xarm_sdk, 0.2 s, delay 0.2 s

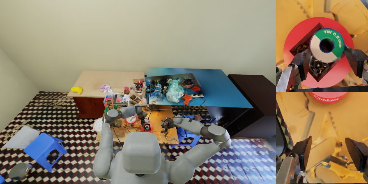R 442 -245 130, 12 33 -94, 94 -34 0, 55. L 495 -75 86, -22 -34 -91, -85 53 1, 51. Camera -114 9 1317, 69 2 -72, 4 -100 1
right.set_servo_cartesian([441.8, -245.0, 129.7, 180.0, -20.3, 69.9])
right.set_gripper_position(468)
left.set_servo_cartesian([494.7, -74.7, 86.3, 179.5, -24.2, -121.7])
left.set_gripper_position(435)

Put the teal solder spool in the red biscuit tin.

right.set_servo_cartesian([441.7, -245.5, 129.9, 180.0, -20.2, 69.9])
right.set_gripper_position(474)
left.set_servo_cartesian([501.2, -93.3, 87.9, 180.3, -24.3, -127.9])
left.set_gripper_position(97)
